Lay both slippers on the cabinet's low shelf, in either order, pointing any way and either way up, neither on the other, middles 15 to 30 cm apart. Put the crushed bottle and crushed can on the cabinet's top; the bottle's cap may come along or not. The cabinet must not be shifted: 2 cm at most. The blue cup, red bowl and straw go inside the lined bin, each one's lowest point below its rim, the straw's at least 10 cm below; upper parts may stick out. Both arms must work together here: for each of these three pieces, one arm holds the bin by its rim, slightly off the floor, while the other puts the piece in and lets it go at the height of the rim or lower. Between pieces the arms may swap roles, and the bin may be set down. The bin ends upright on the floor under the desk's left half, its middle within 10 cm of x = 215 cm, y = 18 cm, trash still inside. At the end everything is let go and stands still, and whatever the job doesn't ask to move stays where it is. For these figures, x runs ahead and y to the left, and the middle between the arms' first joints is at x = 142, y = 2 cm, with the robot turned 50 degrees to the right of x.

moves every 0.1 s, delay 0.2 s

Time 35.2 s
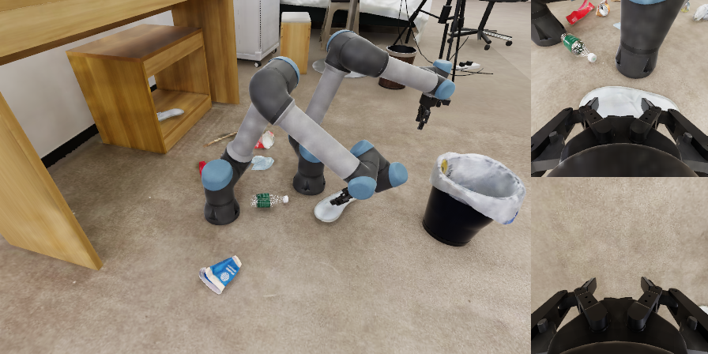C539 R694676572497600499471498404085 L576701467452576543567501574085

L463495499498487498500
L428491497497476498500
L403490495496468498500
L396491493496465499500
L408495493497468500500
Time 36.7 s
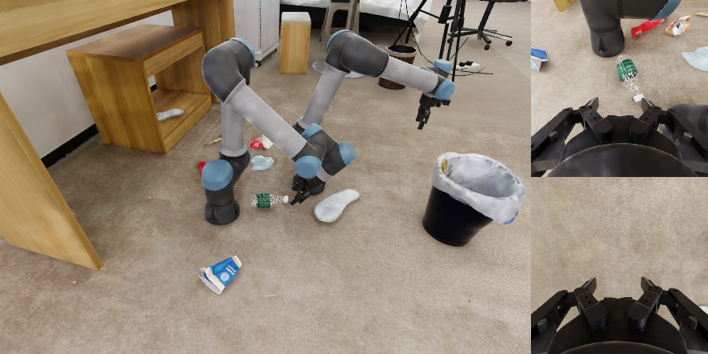C539 R694676572497600499471498404085 L525698467439579504512504599085

L465506517502485498500
L490502504501496499500
hold
hold
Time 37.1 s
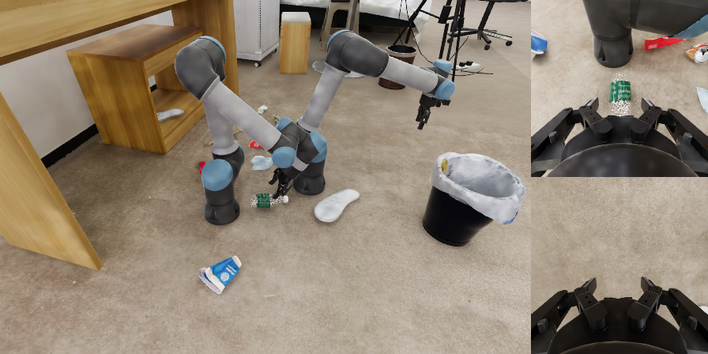C539 R694676572497600499471498404085 L509700475442581493488500599085

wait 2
L497505501500496500500
L494510502500493500500
L492512502500491501500
L492512501500495501500
L491513499
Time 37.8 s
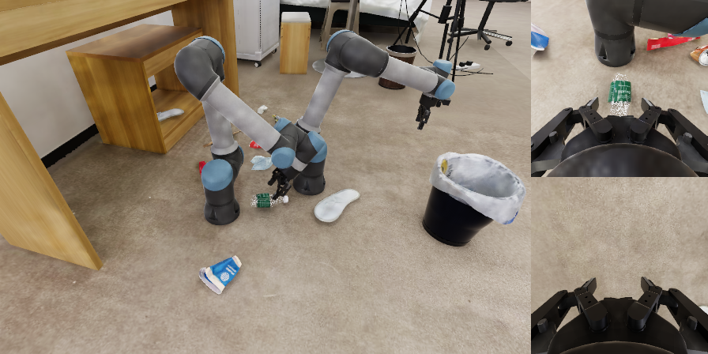C539 R694676572497600499471498404085 L508703475443581489482500598085

L490515499
L490515498
L491514498
L490514497
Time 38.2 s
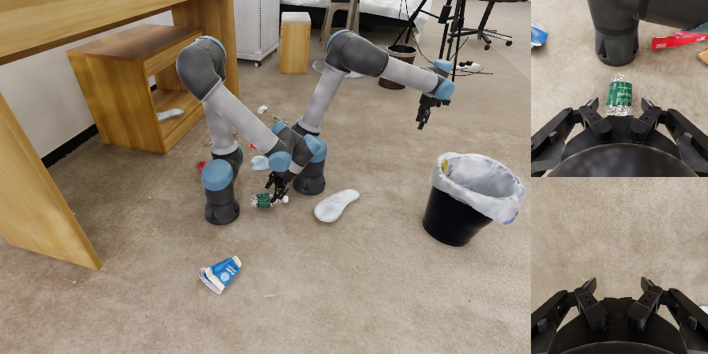C539 R694676572497600499471498404085 L505707475442581488480500598085

L490514498
L492511498
L495507499
L496505499
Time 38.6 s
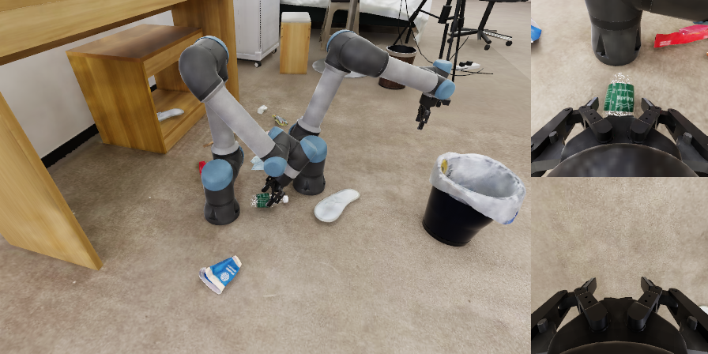C539 R694676572497600499471498404085 L501712475442581488480500598085

L497504499
L498503499
L499501499500500500460
L499501500500500500460
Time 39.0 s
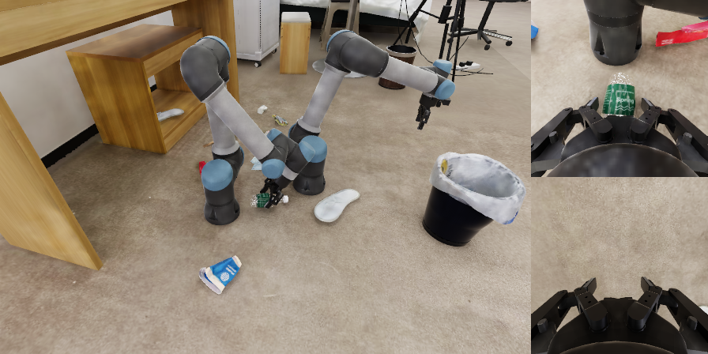C539 R694676572497600499471498404085 L501713474442581488480500598085

L499500500500500500460
L500500499500500500460
L500500499500500500460
L500500500500500500460
